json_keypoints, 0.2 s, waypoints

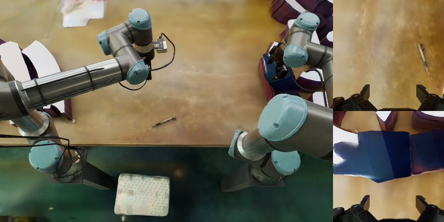R 426 -505 195, 0 0 -100, -100 -8 0, 87. L 393 81 242, 0 0 -100, -99 -12 0, 88. Camera -194 -20 1095, 41 2 -91, 1 -100 -1
{"right": {"points": [426.7, -505.6, 315.0, 479.7, -500.9, 194.9, 372.8, -509.5, 195.2]}, "left": {"points": [392.3, 81.8, 361.8, 339.3, 75.0, 241.7, 446.1, 88.0, 242.0]}}

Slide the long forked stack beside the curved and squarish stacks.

{"done": true}
